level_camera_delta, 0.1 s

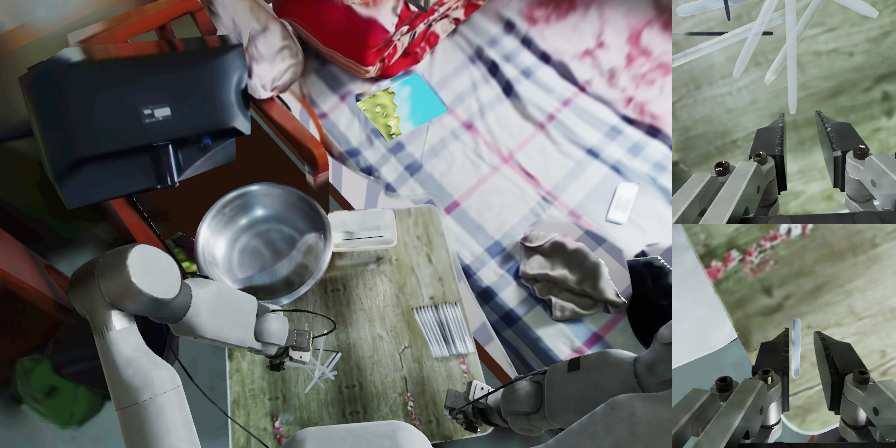R 280 1251 117, -22 97 6, 30 1 95, 19. L -134 1267 240, 0 100 -1, -13 0 -99, 19. Camera 1336, 0 90 44, 100 0 0

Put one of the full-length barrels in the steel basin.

R500500500500500500501 L500506501
